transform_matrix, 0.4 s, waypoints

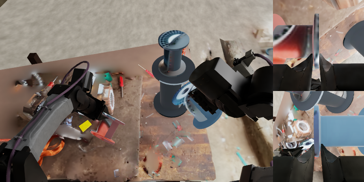R 223 -151 353, 79 -3 -61, -52 -56 -65, 11. L 329 152 165, 34 -17 -92, 69 -62 37, 11. Camera -118 25 823, 64 -1 -77, -14 -99 -10
right matrix: 0.321 -0.519 0.792 0.223 -0.829 -0.559 -0.030 -0.151 0.458 -0.647 -0.609 0.353; gripper: 0.011
left matrix: 0.636 0.693 0.340 0.329 0.766 -0.619 -0.171 0.152 0.092 0.369 -0.925 0.165; gripper: 0.011

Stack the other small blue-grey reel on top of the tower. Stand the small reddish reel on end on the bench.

right matrix: 0.256 -0.369 0.894 0.229 -0.854 -0.519 0.030 -0.165 0.453 -0.771 -0.448 0.425; gripper: 0.000
left matrix: 0.721 0.580 0.379 0.312 0.693 -0.612 -0.382 0.110 0.010 0.538 -0.843 0.186; gripper: 0.000
